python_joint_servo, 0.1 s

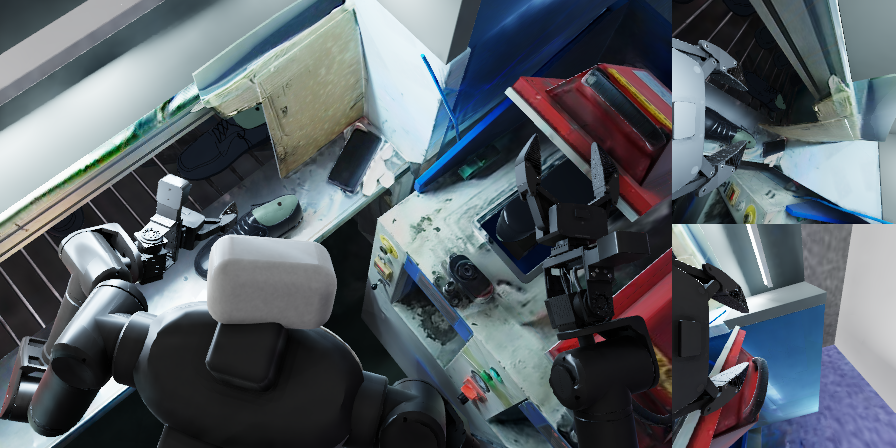R joints 56 -59 -83 -144 -111 12 -14, 446 -342 637, 97 24 9, 25 -93 -27, 92. L joints 24 23 21 -158 63 73 31, 373 237 242, 80 -10 -59, -14 -99 -1, 92. Camera -113 -152 1530, 35 10 -93, 26 -96 0
right.servo_j([0.978, -1.038, -1.450, -2.514, -1.937, 0.217, -0.251])
right.gripper.move(0.092)
left.servo_j([0.420, 0.405, 0.367, -2.763, 1.094, 1.282, 0.549])
left.gripper.move(0.092)

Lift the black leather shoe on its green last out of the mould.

right.servo_j([0.982, -0.977, -1.437, -2.624, -2.031, 0.201, -0.392])
